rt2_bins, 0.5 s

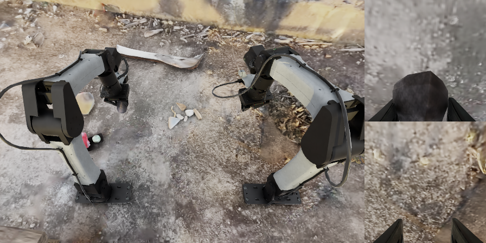R 301 -242 127, -1 -1 -100, 23 -97 1, 43. L 356 280 77, -4 1 -100, -1 -100 -1, 44. Camera -70 0 733, 46 2 -89, 1 -100 -2

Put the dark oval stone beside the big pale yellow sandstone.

0 136 185 123 128 128 139 152 146 181 128 129 129 133 159
